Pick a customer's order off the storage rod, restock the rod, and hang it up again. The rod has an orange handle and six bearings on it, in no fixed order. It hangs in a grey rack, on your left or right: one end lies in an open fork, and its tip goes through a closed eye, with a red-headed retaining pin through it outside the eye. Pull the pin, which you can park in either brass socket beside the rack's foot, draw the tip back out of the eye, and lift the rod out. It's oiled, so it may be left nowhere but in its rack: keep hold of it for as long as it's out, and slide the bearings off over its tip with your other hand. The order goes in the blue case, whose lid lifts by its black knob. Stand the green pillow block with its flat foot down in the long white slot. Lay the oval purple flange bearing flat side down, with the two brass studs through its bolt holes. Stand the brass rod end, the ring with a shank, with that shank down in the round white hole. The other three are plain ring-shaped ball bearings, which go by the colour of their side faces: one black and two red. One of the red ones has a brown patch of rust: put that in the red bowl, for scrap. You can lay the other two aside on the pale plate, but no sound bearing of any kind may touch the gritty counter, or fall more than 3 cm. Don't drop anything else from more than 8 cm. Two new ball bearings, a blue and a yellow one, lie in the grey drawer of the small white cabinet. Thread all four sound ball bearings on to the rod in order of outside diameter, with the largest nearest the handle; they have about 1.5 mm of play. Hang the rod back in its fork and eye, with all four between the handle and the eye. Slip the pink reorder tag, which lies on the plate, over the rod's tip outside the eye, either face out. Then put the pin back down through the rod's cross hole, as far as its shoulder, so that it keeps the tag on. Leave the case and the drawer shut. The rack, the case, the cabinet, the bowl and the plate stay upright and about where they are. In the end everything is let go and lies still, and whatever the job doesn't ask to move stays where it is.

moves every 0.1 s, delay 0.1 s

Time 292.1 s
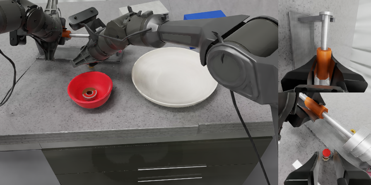C546 R463608401443564550568502574028 L448602407502572569501431572024

R498492503501502502500
R498492503500502503500
R499492503
R499494502
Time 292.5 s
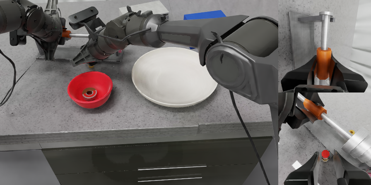C546 R462607402443564551568503573028 L448602407502572569501431572024

R499496500500500501493
R499497500500500501493
hold
hold
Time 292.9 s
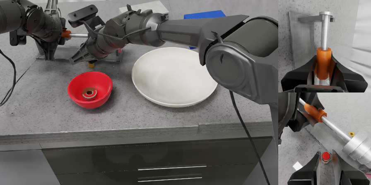C546 R462606402442563552569504573022 L448602407502572569501431572024

hold
hold
R500499500500500500478
R500499500501500500478
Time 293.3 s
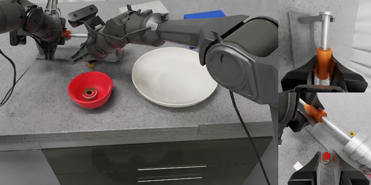C546 R462606402442563551569504573018 L448602407502572569501431572024

R501499500500500500487
R500500500500500500487
R500500500500500500487
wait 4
R501497499505500504490
R502493498510500508490
R502485498509500507490
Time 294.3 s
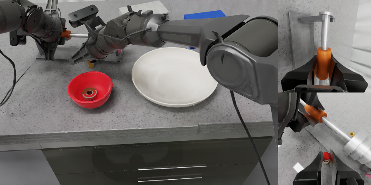C546 R462606402440559554569504573013 L448602407502572569501431572024

R501478498506500504490
R500473498503500502490
R500471499
R499479499
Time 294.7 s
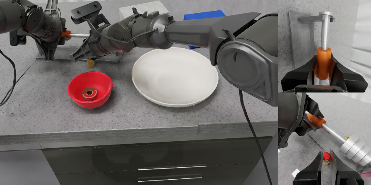C546 R463598402438554557569503573013 L448602407502572569501431572024

R500488499
R507476501501502501490
R514459503502505502490
R526447507504507503490
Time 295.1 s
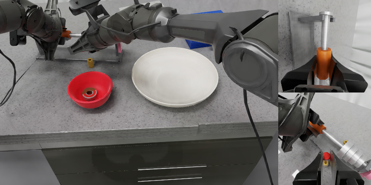C546 R463592401438553557569503572013 L448602407502572569501431572024

R537445512505508503490
R543459515505508502490
R544472516504507501490
R539482514503506501490
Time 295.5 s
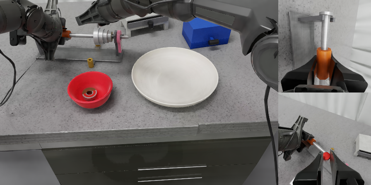C546 R474575406441547565575502566013 L448602407502572569501431572024

R534502511502505501490
R528517509501505501490
R522523509501504501490
R517520509502504501490
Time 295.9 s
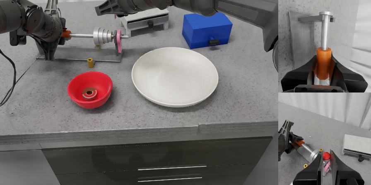C546 R485574409444545569578502562013 L448602407502572569501431572024

R512513507502503501490
R507511506499502499490
R503511505497501498490
R502513505495501497490
